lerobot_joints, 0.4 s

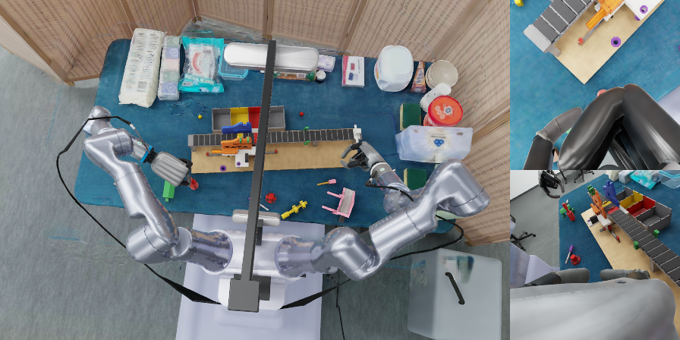R joints 57 -35 -18 -126 -50 38 37, 324 -255 192, 1 87 -49, 91 -21 -36, 13, tips -10 102 112, -23 122 132, -28 81 85, -45 82 78, -63 85 73. L joints -59 -75 46 -41 135 114 28, 250 257 141, 20 -17 -96, -62 -78 1, 29, tips -4 91 121, 14 122 147, 16 84 79, 34 89 74, 51 87 66. Camera -70 -10 1304, 29 3 -96, 9 -100 0
{"right_j1.pos": 57.4, "right_j2.pos": -35.2, "right_j3.pos": -17.5, "right_j4.pos": -126.4, "right_j5.pos": -50.2, "right_j6.pos": 38.2, "right_j7.pos": 37.2, "right_grip.pos": 12, "right_thumb_x.pos": -9.6, "right_thumb_y.pos": 102.3, "right_thumb_z.pos": 112.0, "right_index_x.pos": -23.2, "right_index_y.pos": 122.4, "right_index_z.pos": 132.5, "right_middle_x.pos": -28.1, "right_middle_y.pos": 81.5, "right_middle_z.pos": 85.1, "right_ring_x.pos": -45.1, "right_ring_y.pos": 82.5, "right_ring_z.pos": 77.7, "right_little_x.pos": -63.1, "right_little_y.pos": 85.3, "right_little_z.pos": 72.6, "left_j1.pos": -58.8, "left_j2.pos": -74.9, "left_j3.pos": 46.5, "left_j4.pos": -40.6, "left_j5.pos": 134.7, "left_j6.pos": 114.1, "left_j7.pos": 28.5, "left_grip.pos": 29, "left_thumb_x.pos": -4.3, "left_thumb_y.pos": 91.5, "left_thumb_z.pos": 121.2, "left_index_x.pos": 14.3, "left_index_y.pos": 122.2, "left_index_z.pos": 146.9, "left_middle_x.pos": 16.3, "left_middle_y.pos": 83.9, "left_middle_z.pos": 79.2, "left_ring_x.pos": 34.1, "left_ring_y.pos": 89.5, "left_ring_z.pos": 73.7, "left_little_x.pos": 51.4, "left_little_y.pos": 87.5, "left_little_z.pos": 66.3}

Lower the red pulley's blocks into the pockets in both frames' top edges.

{"right_j1.pos": 57.3, "right_j2.pos": -35.2, "right_j3.pos": -17.6, "right_j4.pos": -126.4, "right_j5.pos": -50.2, "right_j6.pos": 38.3, "right_j7.pos": 37.2, "right_grip.pos": 10, "right_thumb_x.pos": -9.8, "right_thumb_y.pos": 102.1, "right_thumb_z.pos": 112.5, "right_index_x.pos": -23.2, "right_index_y.pos": 122.9, "right_index_z.pos": 132.6, "right_middle_x.pos": -28.1, "right_middle_y.pos": 81.5, "right_middle_z.pos": 85.1, "right_ring_x.pos": -45.1, "right_ring_y.pos": 82.5, "right_ring_z.pos": 77.7, "right_little_x.pos": -63.1, "right_little_y.pos": 85.3, "right_little_z.pos": 72.6, "left_j1.pos": -58.7, "left_j2.pos": -74.8, "left_j3.pos": 46.6, "left_j4.pos": -40.4, "left_j5.pos": 134.8, "left_j6.pos": 113.8, "left_j7.pos": 28.3, "left_grip.pos": 34, "left_thumb_x.pos": -4.3, "left_thumb_y.pos": 91.5, "left_thumb_z.pos": 121.2, "left_index_x.pos": 14.3, "left_index_y.pos": 122.0, "left_index_z.pos": 146.8, "left_middle_x.pos": 16.2, "left_middle_y.pos": 84.0, "left_middle_z.pos": 79.2, "left_ring_x.pos": 34.1, "left_ring_y.pos": 89.5, "left_ring_z.pos": 73.7, "left_little_x.pos": 51.4, "left_little_y.pos": 87.5, "left_little_z.pos": 66.3}
